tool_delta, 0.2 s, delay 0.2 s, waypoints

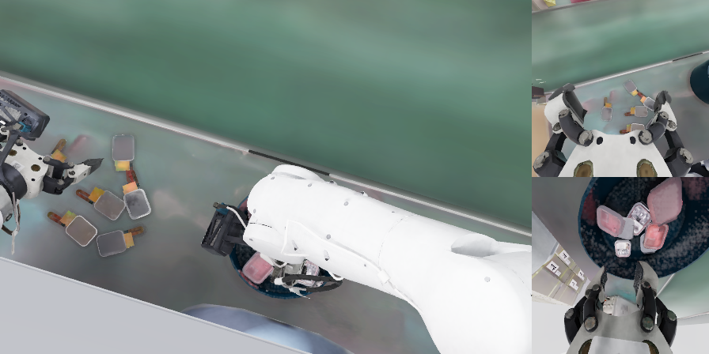R 47 1135 91, 7 99 -15, 37 11 92, 49. L -292 1075 266, 43 59 68, 85 0 -53, 120. Camera 1225, 0 98 19, 100 0 0

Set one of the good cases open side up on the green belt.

R502502537500499500499
